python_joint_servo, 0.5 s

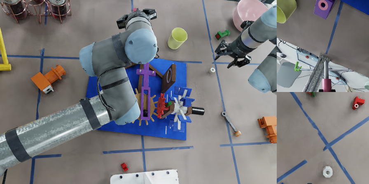R joints 51 -68 94 -84 122 84, 550 -369 107, 0 0 -100, -58 -82 0, 62. L joints -32 -136 -86 -118 -65 96, 659 41 248, 81 -13 -57, -12 92 -38, 15. Camera 152 199 850, 32 -22 -92, -8 -98 20
right.servo_j([0.896, -1.183, 1.632, -1.467, 2.128, 1.465])
right.gripper.move(0.062)
left.servo_j([-0.565, -2.371, -1.503, -2.065, -1.129, 1.683])
left.gripper.move(0.015)

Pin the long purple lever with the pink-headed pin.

right.servo_j([0.891, -1.183, 1.630, -1.462, 2.127, 1.468])
left.servo_j([-0.378, -2.412, -1.392, -2.155, -0.888, 2.133])
left.gripper.move(0.000)
